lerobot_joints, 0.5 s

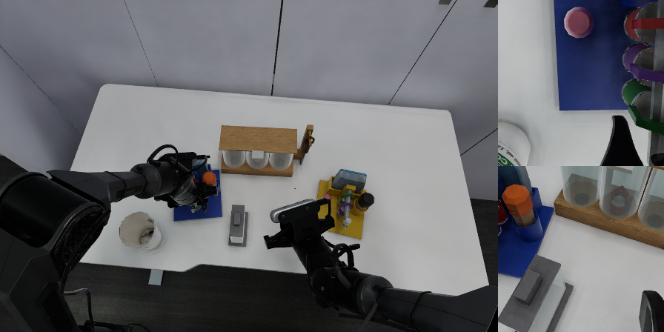R joints 57 105 -34 50 -33 -23, 284 -41 199, 70 32 -64, 40 -92 -2, 12. L joints -20 115 -55 13 25 -43, 327 194 106, 14 2 -99, 18 -98 0, 39. Camera 83 24 858, 42 4 -91, 9 -100 0
{"right_j1.pos": 57.0, "right_j2.pos": 105.2, "right_j3.pos": -34.0, "right_j4.pos": 50.1, "right_j5.pos": -33.4, "right_j6.pos": -22.9, "right_grip.pos": 12, "left_j1.pos": -20.2, "left_j2.pos": 115.1, "left_j3.pos": -54.9, "left_j4.pos": 13.0, "left_j5.pos": 25.3, "left_j6.pos": -43.2, "left_grip.pos": 39}

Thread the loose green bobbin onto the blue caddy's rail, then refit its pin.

{"right_j1.pos": 59.6, "right_j2.pos": 112.5, "right_j3.pos": -46.1, "right_j4.pos": 48.4, "right_j5.pos": -28.3, "right_j6.pos": -27.1, "right_grip.pos": 5, "left_j1.pos": -17.9, "left_j2.pos": 109.1, "left_j3.pos": -57.1, "left_j4.pos": 10.8, "left_j5.pos": 31.1, "left_j6.pos": -35.9, "left_grip.pos": 39}
